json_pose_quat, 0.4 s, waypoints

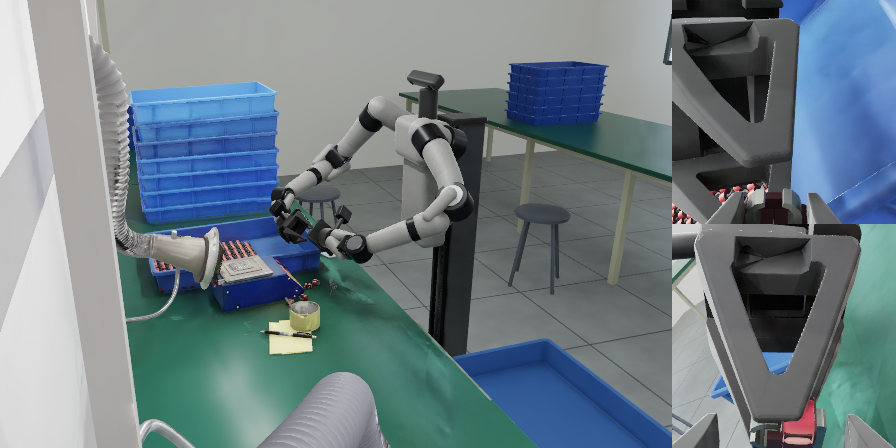R 395 34 149, -35 94 -2, 73 26 -63, 41. L 387 54 150, 16 -96 -23, -68 6 -73, 20. Camera 890 1714 818, -31 -89 -34, -94 33 0
{"right": {"position": [0.395, 0.034, 0.149], "rotation": [0.676, -0.580, -0.416, -0.186], "gripper": 0.041}, "left": {"position": [0.387, 0.054, 0.150], "rotation": [0.171, 0.338, -0.708, 0.596], "gripper": 0.020}}

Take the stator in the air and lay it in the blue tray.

{"right": {"position": [0.393, 0.036, 0.148], "rotation": [0.679, -0.581, -0.412, -0.178], "gripper": 0.042}, "left": {"rotation": [0.171, 0.339, -0.709, 0.595], "gripper": 0.010}}
